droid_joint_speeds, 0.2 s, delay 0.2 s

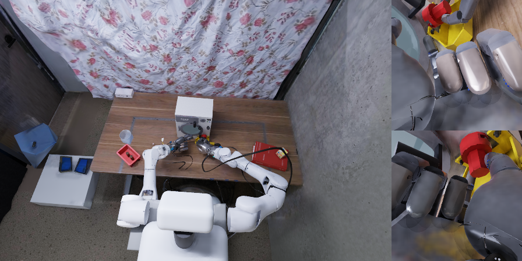R joints -13 -54 -76 -105 -123 14 -2, 588 -58 64, 95 -4 -31, -2 -100 7, 19, tips -60 -147 230, -61 -178 229, -25 -141 141, -5 -144 132, 11 -151 128. L joints 50 -1 -5 -99 -40 69 8, 581 31 112, 35 -92 18, 9 -16 -98, 31, tips -71 143 216, -72 187 220, -35 149 126, -21 153 116, -2 162 108. Camera -126 -21 1383, 52 2 -86, 7 -100 2

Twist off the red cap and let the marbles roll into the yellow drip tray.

[0.31, 0.39, -0.13, -0.03, 0.07, 0.93, 0.48, 0.99, 0.000, 0.000, 0.000, 0.000, 0.000, 0.000, 0.000, 0.000, 0.000, 0.000, 0.000, 0.000, 0.000, 0.000, 0.000, 0.00, 0.00, 0.00, 0.00, 0.00, 0.00, 0.00, 0.64, 0.000, 0.000, 0.000, 0.000, 0.000, 0.000, 0.000, 0.000, 0.000, 0.000, 0.000, 0.000, 0.000, 0.000, 0.000]
